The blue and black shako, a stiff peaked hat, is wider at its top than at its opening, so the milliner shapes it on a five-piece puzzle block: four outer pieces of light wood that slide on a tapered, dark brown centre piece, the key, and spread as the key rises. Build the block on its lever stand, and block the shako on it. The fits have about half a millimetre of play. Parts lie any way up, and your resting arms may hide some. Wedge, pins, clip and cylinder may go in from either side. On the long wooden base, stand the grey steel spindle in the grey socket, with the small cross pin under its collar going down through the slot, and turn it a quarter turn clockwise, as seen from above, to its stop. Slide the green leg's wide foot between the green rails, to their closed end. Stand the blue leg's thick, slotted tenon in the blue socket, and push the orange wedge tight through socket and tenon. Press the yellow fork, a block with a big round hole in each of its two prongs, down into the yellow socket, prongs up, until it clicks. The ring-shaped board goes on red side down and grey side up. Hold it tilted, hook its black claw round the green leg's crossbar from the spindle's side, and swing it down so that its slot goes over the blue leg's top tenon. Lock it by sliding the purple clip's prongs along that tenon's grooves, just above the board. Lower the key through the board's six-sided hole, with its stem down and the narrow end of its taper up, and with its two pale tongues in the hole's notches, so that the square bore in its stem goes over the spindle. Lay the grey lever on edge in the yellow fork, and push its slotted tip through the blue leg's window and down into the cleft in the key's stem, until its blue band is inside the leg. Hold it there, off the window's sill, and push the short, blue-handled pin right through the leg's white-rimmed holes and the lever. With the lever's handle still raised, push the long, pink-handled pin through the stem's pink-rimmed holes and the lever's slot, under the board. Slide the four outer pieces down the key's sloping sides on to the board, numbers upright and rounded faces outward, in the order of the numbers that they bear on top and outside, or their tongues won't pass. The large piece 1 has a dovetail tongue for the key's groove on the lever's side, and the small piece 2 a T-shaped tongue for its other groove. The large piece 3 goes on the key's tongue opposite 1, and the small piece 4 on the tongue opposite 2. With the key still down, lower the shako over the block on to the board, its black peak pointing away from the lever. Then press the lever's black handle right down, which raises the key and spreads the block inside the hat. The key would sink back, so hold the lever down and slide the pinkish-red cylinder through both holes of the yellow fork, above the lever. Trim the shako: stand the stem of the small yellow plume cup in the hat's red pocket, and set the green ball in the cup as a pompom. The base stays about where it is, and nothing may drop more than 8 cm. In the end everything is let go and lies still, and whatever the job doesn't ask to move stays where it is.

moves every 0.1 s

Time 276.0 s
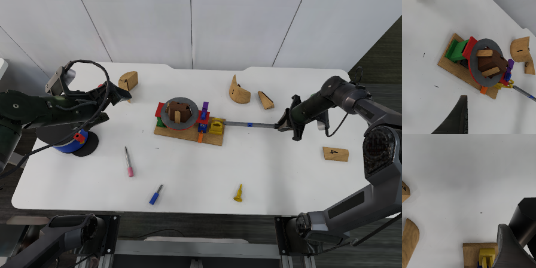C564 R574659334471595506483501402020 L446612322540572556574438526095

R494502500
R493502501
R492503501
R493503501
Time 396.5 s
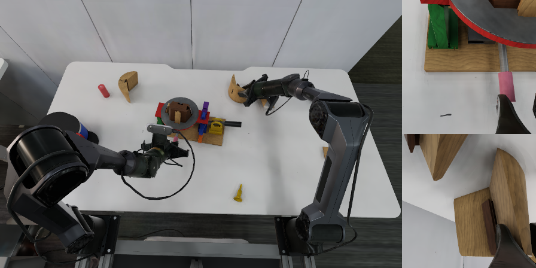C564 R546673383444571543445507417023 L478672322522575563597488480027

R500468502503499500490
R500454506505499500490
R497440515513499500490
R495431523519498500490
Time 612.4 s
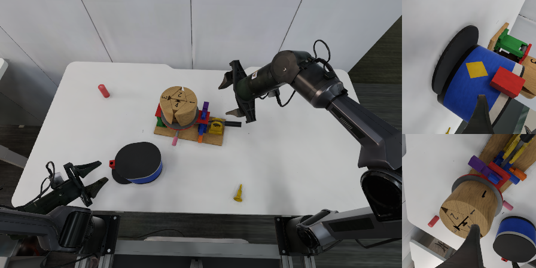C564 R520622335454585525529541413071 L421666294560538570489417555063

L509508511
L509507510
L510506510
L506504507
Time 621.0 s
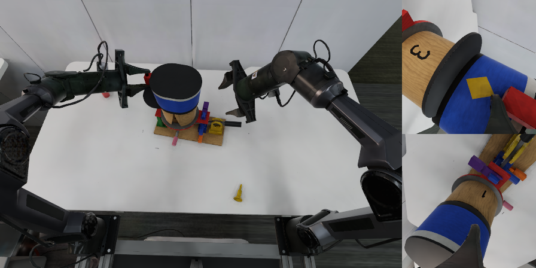C564 R520622335454585525529541413071 L461621354580539546510416554039

L500512501
L500513501
L500514501
L500514500
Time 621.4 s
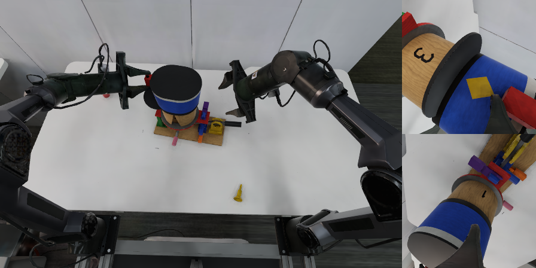C564 R520622335454585525529541413071 L461623354580539546510416554039

L500514500
L500512500
L500509501
L500507501
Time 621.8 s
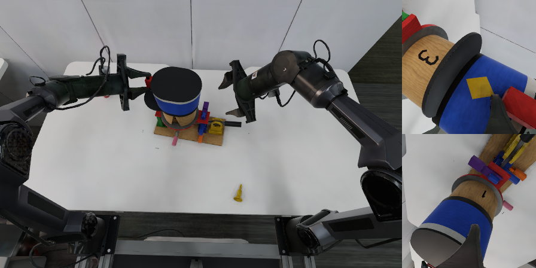C564 R520622335454585525529541413071 L461624354580539546510416554039

L500507501
L500507500
L500506500
L500505500
L500503500
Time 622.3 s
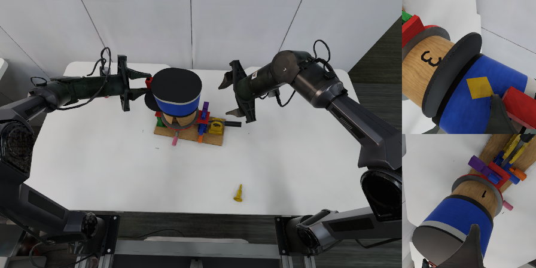C564 R520622335454585525529541413071 L461626355580539545510417555039

hold
hold
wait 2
L500509500
L500518500
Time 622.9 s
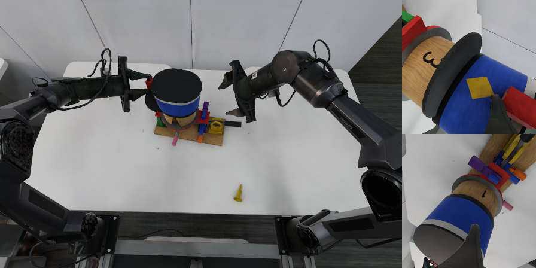C564 R520622335454585525529541413071 L461627354580539545510417555039

L500523500
L500524501
L500523501
L500522501
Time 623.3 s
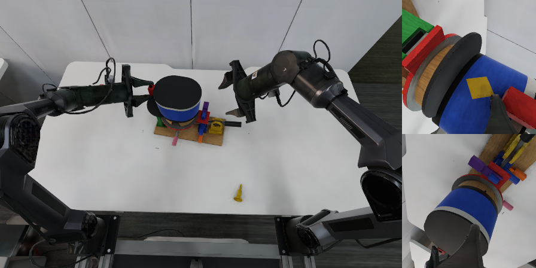C564 R520622335454585525529541413071 L461635355580539545510417555039

L500515500
L500512500
L501510500
L501510500
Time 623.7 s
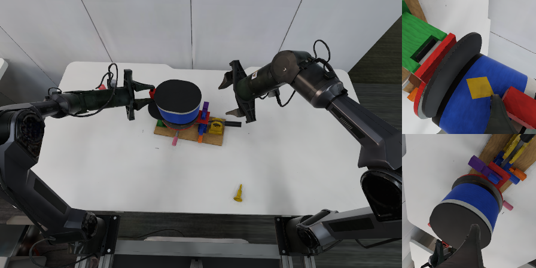C564 R520622335454585525529541413071 L461640355580539545510417555039

L500510500
L500507500
L501506500
L501507500
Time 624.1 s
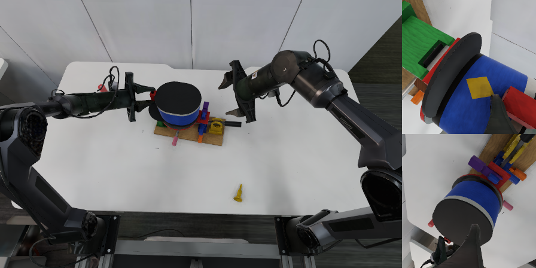C564 R520622335454585525529541413071 L461643355580539545510417555039

L501508500
L501506499
L501503499
hold
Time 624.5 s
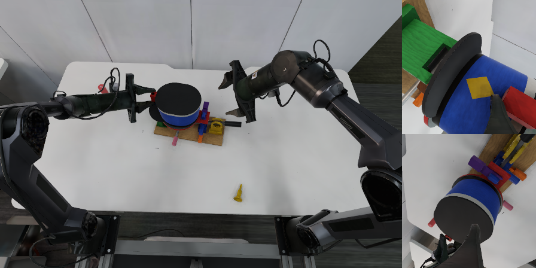C564 R520622335454585525529541413071 L461644355580539546510417555039

hold
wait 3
L501501499501500500514
L501501499501500500513
L501501499500500500511
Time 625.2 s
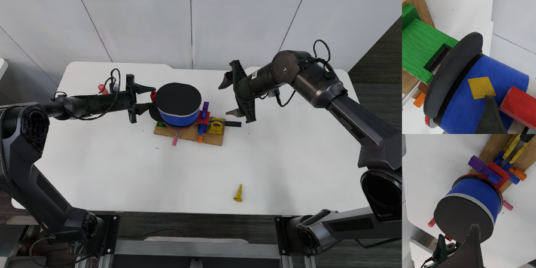C564 R520622335454585525529541413071 L461645355580539546510417554050

hold
hold
hold
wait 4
L490494496
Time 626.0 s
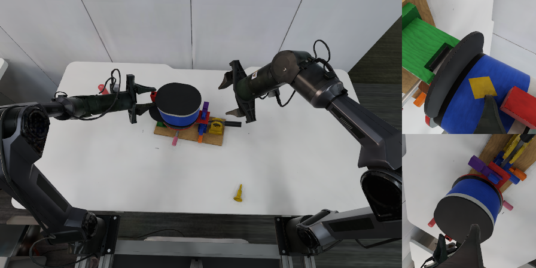C564 R520622335454585525529541413071 L461645354580539546509417555050

L481489491
L473487489500500500500
L469487489499499499500
L467493501494496497500
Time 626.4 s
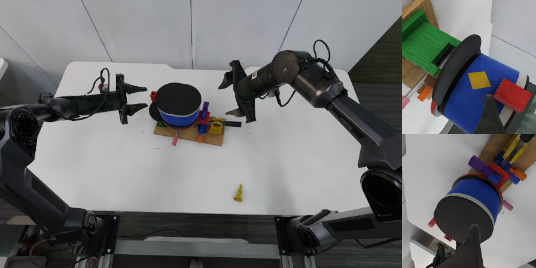C564 R520622335454585525529541413071 L453642352579540546508418556050

L466499512490493495500
L475500514491494495500
L474504517490492494500
L471507519488491494500
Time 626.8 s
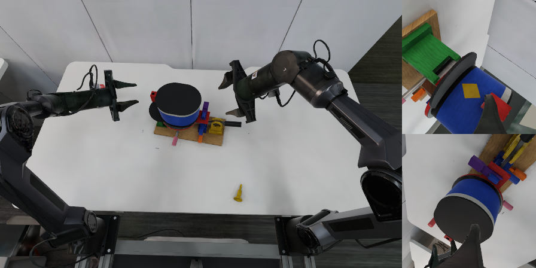C564 R520622335454585525529541413071 L444642357577540549498424565050

L474506517490492495500
L470508518488491494500
L467510519487490493500
L472508515490492494500
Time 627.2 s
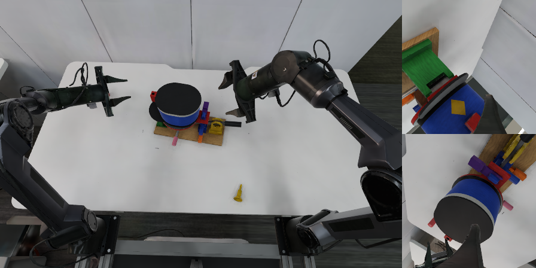C564 R520622335454585525529541413071 L435645364574542552485434574050

L471509514489491493500
L468510515488490493500
L473509512490492494500
L469510512489490493500
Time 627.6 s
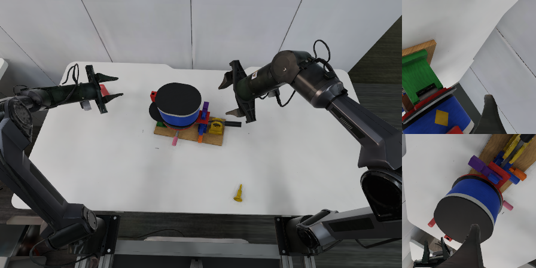C564 R520622335454585525529541413071 L426648368571543555472445579050

L466512513488489493500
L471509510490491494500
L468511509490490493500
L465513510489489493500
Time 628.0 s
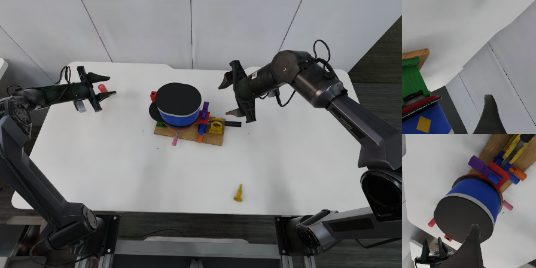C564 R520622335454585525529541413071 L416652372568545558459457581050

L471511508491492494500
L469514506489491493500
L467518505488490492500
L471516504489491492500
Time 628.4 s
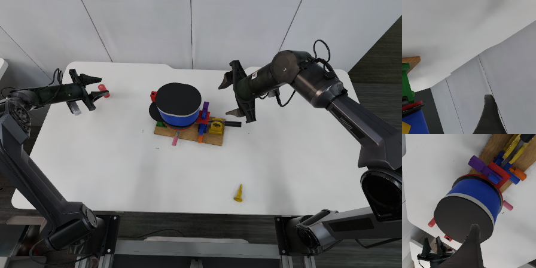C564 R520622335454585525529541413071 L406657375565546560447471580050

L467516503489489492500
L466515503489489492500
L471511502491491493500
L473510501492491494500
